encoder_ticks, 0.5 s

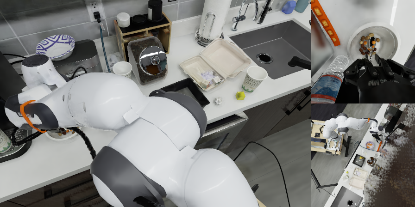R joints 0 39 8 -85 6 130 -58, 732 119 38, 7 18 -98, -87 49 2, 33. Camera 166 107 758, 42 -41 -81, -69 -72 0
2053,2495,2136,1083,2114,3526,1384,33

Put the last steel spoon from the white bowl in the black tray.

2053,2492,2137,1068,2115,3553,1384,33
